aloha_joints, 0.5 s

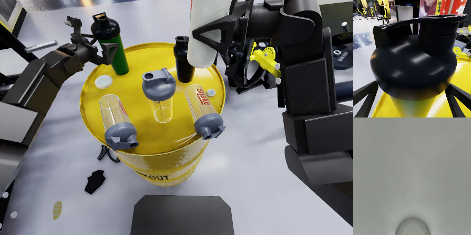R joints -35 14 15 -101 -63 35 65, 561 -19 315, 31 93 -21, 95 -31 0, 72. L joints 35 -35 -22 62 40 -27 -10, 742 302 151, 87 -46 -18, -47 -88 -1, 99. Torso joints 20. Base. Camera 218 29 501, 51 2 -86, 2 -100 -1
[0.614, -0.615, -0.391, 1.090, 0.705, -0.476, -0.179, 0.99, -0.618, 0.240, 0.260, -1.767, -1.108, 0.607, 1.135, 0.72, 0.020, 0.000, 0.000, 0.000]

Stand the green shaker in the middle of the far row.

[0.694, -0.560, -0.430, 0.963, 0.666, -0.498, -0.143, 0.87, -0.618, 0.240, 0.260, -1.767, -1.108, 0.607, 1.135, 0.67, 0.020, 0.000, 0.000, 0.000]
